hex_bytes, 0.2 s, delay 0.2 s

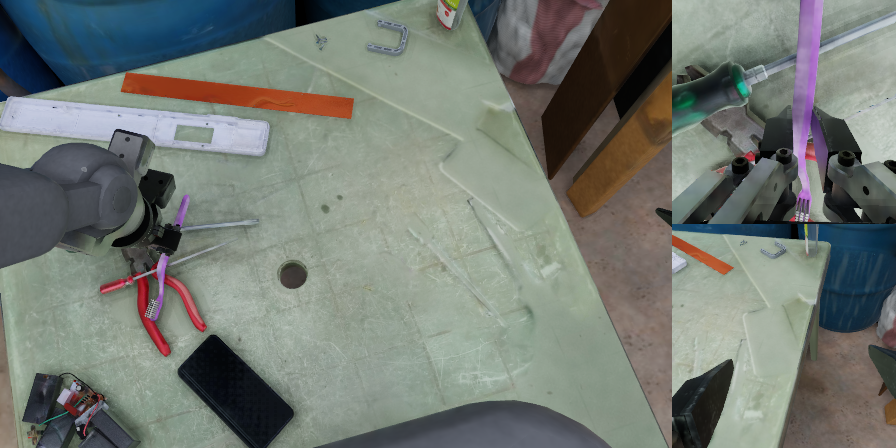R 403 673 296, -47 60 65, 81 -2 59, 88. L -241 874 293, 3 99 14, 97 0 -26, 13. Camera 916, 0 94 35, 100 0 0

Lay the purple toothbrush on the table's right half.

8008008008008008000008187F9751809800800FFF
